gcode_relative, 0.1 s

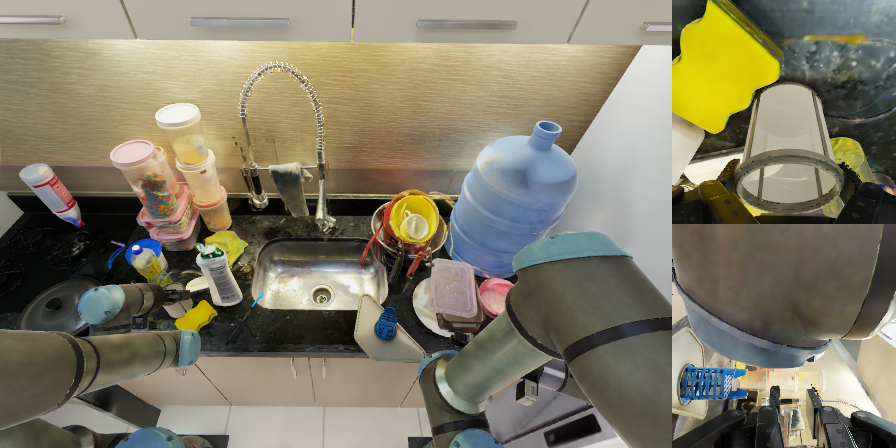R 245 -329 195, 33 94 4, -2 -4 100, 24. L 424 451 76, 56 2 -83, -4 100 0, 78. Camera -66 -38 928, 68 0 -74, 1 -100 1

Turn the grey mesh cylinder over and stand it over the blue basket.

T1 G91 G1 X0.0 Y0.0 Z0.0 A0.0 B0.0 C0.0 S23.6
T2 G91 G1 X-2.8 Y0.0 Z11.4 A0.0 B0.0 C0.0 S38.0
